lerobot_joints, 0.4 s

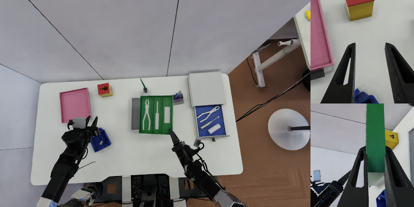R joints 42 83 -27 -56 -17 75, 307 -123 219, 91 41 -4, 7 -26 -96, 18. L joints -16 89 -68 11 7 -5, 388 244 197, 82 -11 -56, -13 -99 1, 33. Camera 286 -58 960, 20 0 -98, -5 -100 -1
{"right_j1.pos": 42.0, "right_j2.pos": 83.1, "right_j3.pos": -26.6, "right_j4.pos": -56.2, "right_j5.pos": -17.5, "right_j6.pos": 74.9, "right_grip.pos": 18, "left_j1.pos": -15.9, "left_j2.pos": 88.8, "left_j3.pos": -67.9, "left_j4.pos": 11.1, "left_j5.pos": 7.3, "left_j6.pos": -4.7, "left_grip.pos": 33}

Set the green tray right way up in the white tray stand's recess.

{"right_j1.pos": 41.7, "right_j2.pos": 88.8, "right_j3.pos": -23.6, "right_j4.pos": -65.6, "right_j5.pos": -14.9, "right_j6.pos": 83.0, "right_grip.pos": 0, "left_j1.pos": -23.1, "left_j2.pos": 87.4, "left_j3.pos": -68.0, "left_j4.pos": 10.4, "left_j5.pos": 12.0, "left_j6.pos": -6.7, "left_grip.pos": 34}
